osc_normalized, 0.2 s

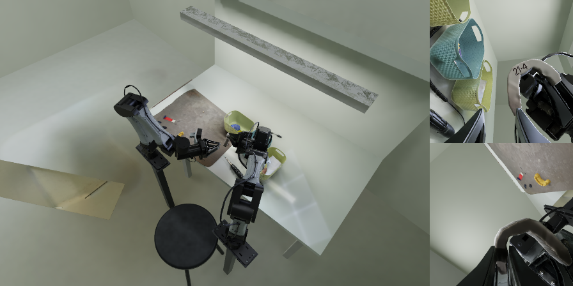R 277 4 235, 0 95 -32, -62 -25 -74, 13. L 215 33 183, 90 -41 -12, 4 -19 98, 29. Camera -263 -464 1207, 39 41 -82, 73 -68 0

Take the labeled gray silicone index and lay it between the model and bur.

[-0.030, -0.036, 0.004, -0.034, -0.016, 0.015, 0.82, -0.032, 0.206, -0.005, 0.402, 0.025, 0.068, 0.40]
